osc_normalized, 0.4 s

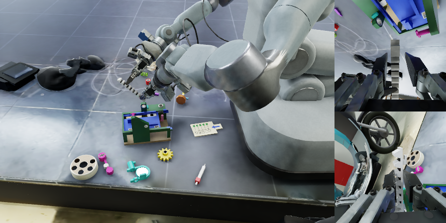R 514 -21 262, 54 77 -33, 36 -57 -74, 14. L 449 18 228, 46 -43 -78, 48 86 -20, 28. Camera 368 863 873, -1 -76 -65, -100 2 0

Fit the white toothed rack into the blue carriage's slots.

[0.000, 0.000, 0.000, 0.000, 0.000, 0.000, 1.00, 0.016, -0.017, -0.031, 0.002, 0.009, 0.003, 1.00]
